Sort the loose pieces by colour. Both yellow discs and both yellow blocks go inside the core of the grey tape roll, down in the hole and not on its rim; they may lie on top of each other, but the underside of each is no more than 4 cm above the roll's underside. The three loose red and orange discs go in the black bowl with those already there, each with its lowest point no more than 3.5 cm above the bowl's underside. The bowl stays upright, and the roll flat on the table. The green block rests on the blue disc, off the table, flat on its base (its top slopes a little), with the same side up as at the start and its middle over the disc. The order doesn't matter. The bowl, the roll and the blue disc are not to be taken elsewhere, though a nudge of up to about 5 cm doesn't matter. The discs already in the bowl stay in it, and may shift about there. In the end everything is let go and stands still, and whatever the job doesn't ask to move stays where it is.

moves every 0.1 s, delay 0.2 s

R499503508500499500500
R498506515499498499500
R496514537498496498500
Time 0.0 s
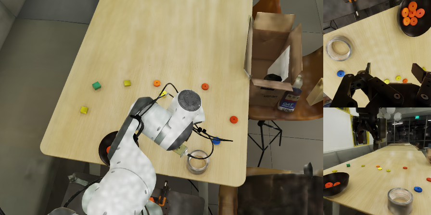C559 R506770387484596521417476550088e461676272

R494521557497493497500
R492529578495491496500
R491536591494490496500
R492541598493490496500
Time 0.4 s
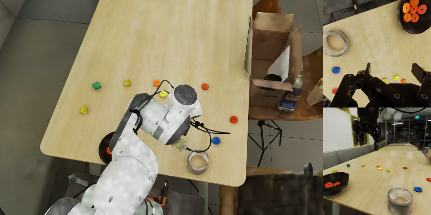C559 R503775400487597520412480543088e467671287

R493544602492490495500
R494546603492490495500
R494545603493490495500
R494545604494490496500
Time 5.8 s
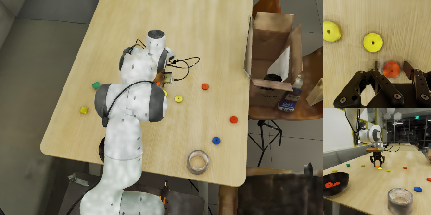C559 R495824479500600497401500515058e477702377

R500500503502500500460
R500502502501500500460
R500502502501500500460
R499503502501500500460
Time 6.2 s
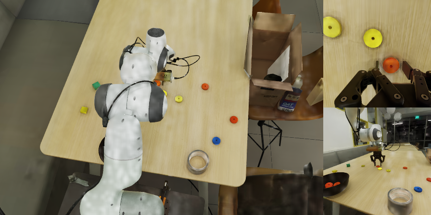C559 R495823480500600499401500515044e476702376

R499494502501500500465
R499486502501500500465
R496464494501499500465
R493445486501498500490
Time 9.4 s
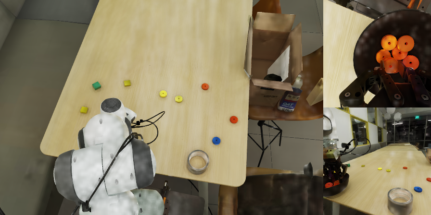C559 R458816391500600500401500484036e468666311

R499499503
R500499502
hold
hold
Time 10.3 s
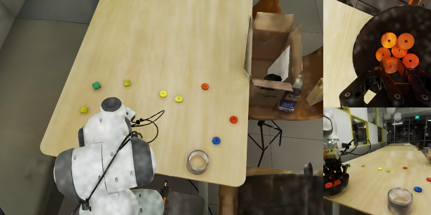C559 R457815392499600500402499483036e468666312

R501487499
R501475507
R501464514
R502463537
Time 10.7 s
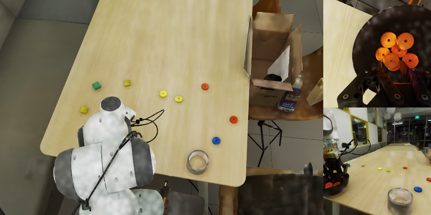C559 R457814392500600499402500482044e468666311

R502466556
R503478573500499500540
R504489584499499499540
R505501590497499499540
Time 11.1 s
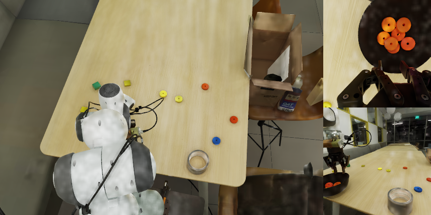C559 R456803406499600502402500483048e468667313

R505508594496499499530
R506511596496499498522
R506511597496499498512
R506511598497499497500
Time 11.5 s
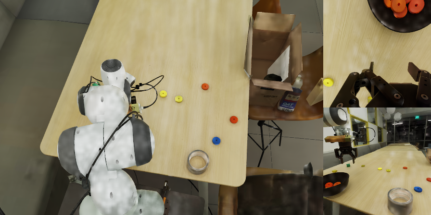C559 R456801431498600503402498482085e467670331

R506510598497499497500
R506516601497499497500
R506522604498498497500
R507535589498498497500
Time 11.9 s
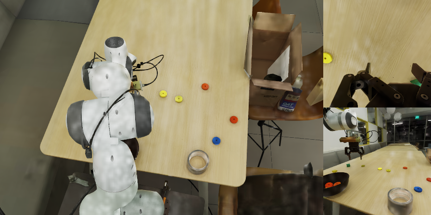C559 R456802458497600502402498482088e467680353

R507546573498499497500
R507551548498499497500
R506549529498499496500
R506537511499499496500
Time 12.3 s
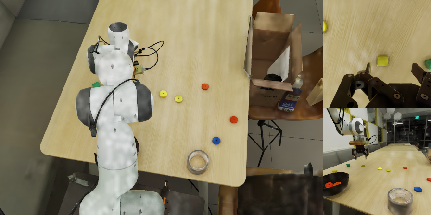C559 R456813480497600501402497482088e467694370

R506524501500499496500
R505510499501499496500
R505502500501499496500
R505498500501499496500
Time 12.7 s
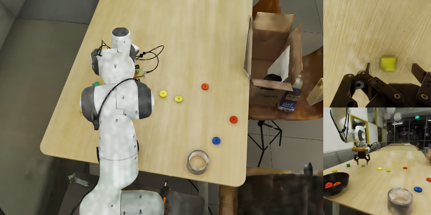C559 R457824481497600498402497482088e467702377

R505498500502499496500
R505498500502499496500
R505498500501499496500
R504498499501500497500
R503498499
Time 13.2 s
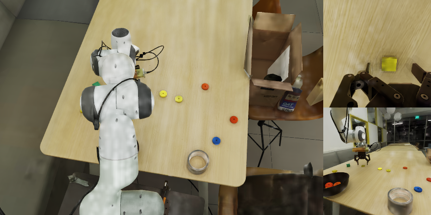C559 R457824482498600499402498481088e466702377

R501498498
R500499498
R500499497
R500499497
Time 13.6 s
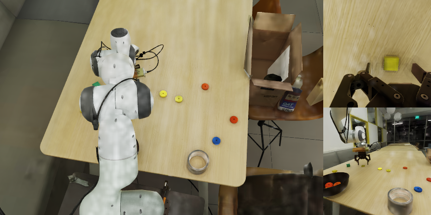C559 R458823482500600500402500481088e466702377

R501499497
R501499498
hold
hold
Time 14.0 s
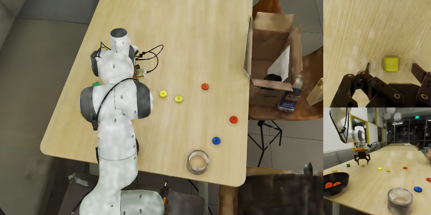C559 R458823481500600500402500481088e466702376

hold
hold
hold
R500501500500500500460
R500501500500500500460
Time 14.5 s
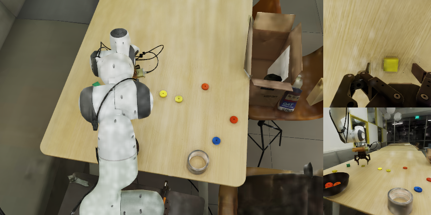C559 R458823481500600500402500481086e466701376

R500501500500500500460
R500501501500500500460
R500501501500500500460
R500501501500500500460
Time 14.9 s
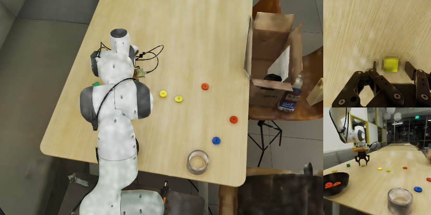C559 R458823481500600500402500481055e466701376

R500501501500500500460
R500501501500500500466
R500493501500500500470
R500486501500500500470
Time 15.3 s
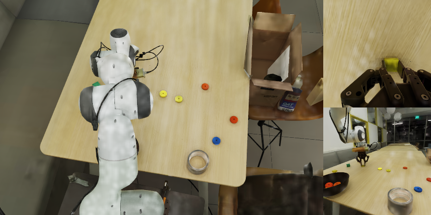C559 R458823481500600500402500481030e466701376

R503465496500502500470
R507445490500504500490
R520435470499508500490
R532433450498512501490
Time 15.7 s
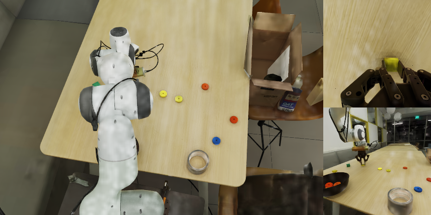C559 R459815482501600502401501484030e467696372

R544448430497516501490
R551464416497519502490
R552481408497521502490
R551491407498522503490
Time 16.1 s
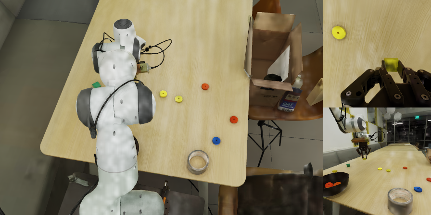C559 R473801468502600501400502499030e469684359

R549496410500523503490
R547497413501523503490
R547496415502523503490
R547494417502523503490
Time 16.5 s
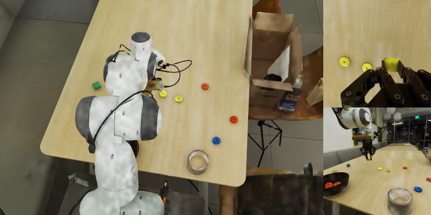C559 R489800446503600498402503518030e473675345

R547493419502523502490
R548492421502522502490
R549492423503522501490
R550491424503522500490
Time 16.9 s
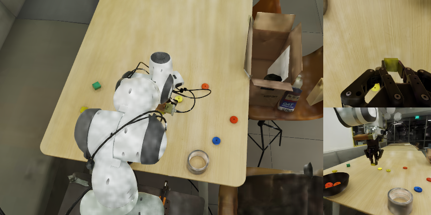C559 R505801422500600498409501541030e475669329

R551492424503522500490
R552492425502521500490
R554495430502521500490
R557497435502521499490
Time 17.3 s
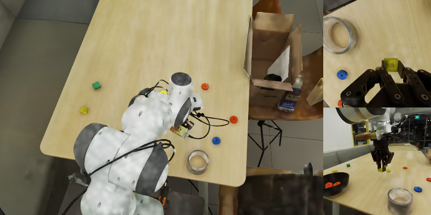C559 R521801399500600498420501560030e476667315

R551505445502518499490
R544513454502516499490
R529524471502511499490
R518532485501506499490
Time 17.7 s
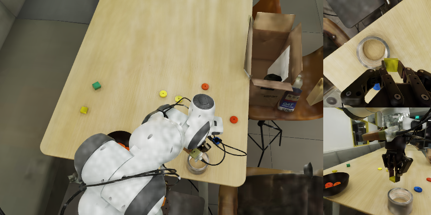C559 R536802379499600499434500575030e477667307

R511538496
R509542501
R506536500
R503529498499500500490
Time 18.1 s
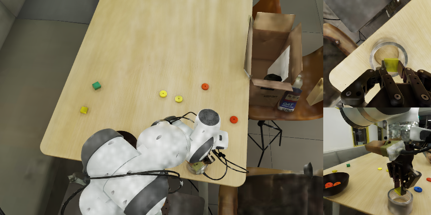C559 R538812375500600501438500579030e479667311

R504517499
R505507501
R506501504
R507498505
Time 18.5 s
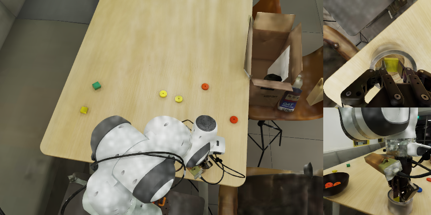C559 R537819373500600499438501579030e482668319

R506498505
R506498505
R506499505
R506499504
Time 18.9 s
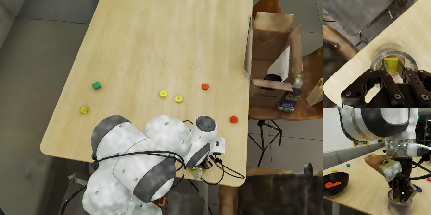C559 R538819373500600499439501579030e483668319

R505499503
R503500501
R501501500
hold
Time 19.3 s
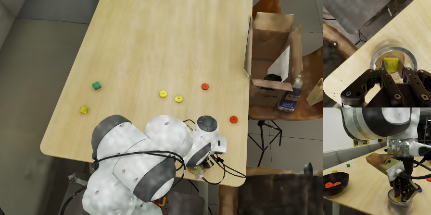C559 R539819374501600501438500579030e483668319

hold
hold
hold
hold
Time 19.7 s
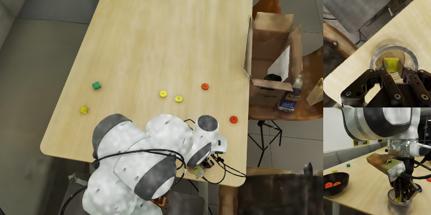C559 R539819374501600500438500579030e483668320

hold
R499500500500500501514
R499500500500500501506
R499492500500500501506
R500485500
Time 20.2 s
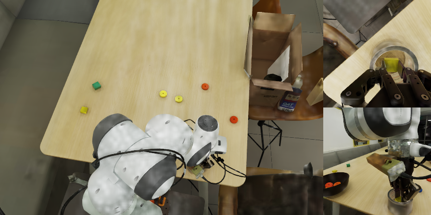C559 R539819374500600500438500579037e483668320

R500467500
R499450500500499500500
R496446514501496499500
R493448528501494498500
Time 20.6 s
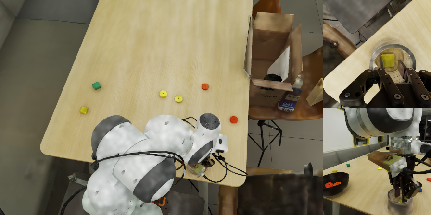C559 R539815375498600499437500578036e481668316

R487461551501491498500
R482474570500487498500
R480488584499485499500
R480498591498484499500
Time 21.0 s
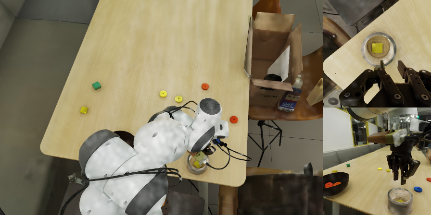C559 R537800387499600502430498571036e478667312

R483505594497483499540
R486509595496483500540
R488510595497482500540
R489511596497482500539
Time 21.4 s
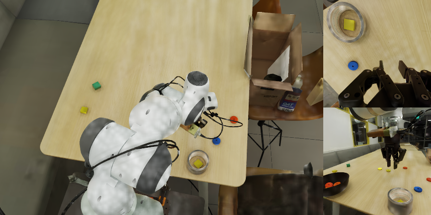C559 R528798414500600503419498559049e479669325

R492520599497483500530
R493528602497483500520
R495544586498486500511
R498558569498489500500
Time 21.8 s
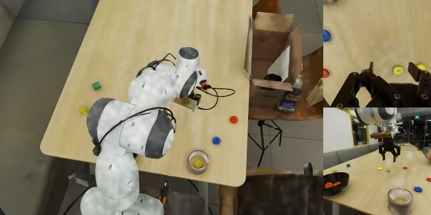C559 R523800442500600502410499543086e480676345

R501562542498493500500
R505559525499496500500
R505544510
R503530501
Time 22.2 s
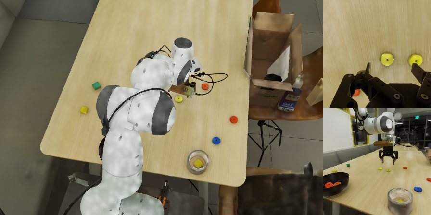C559 R521818457499600498406500534088e482688363

R503516499
R502506500
R502502500
hold
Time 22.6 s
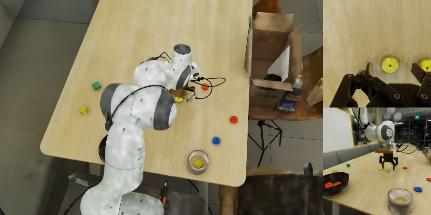C559 R521823457500600498406500533088e483692367

hold
R501501498
R500501497
R499500497
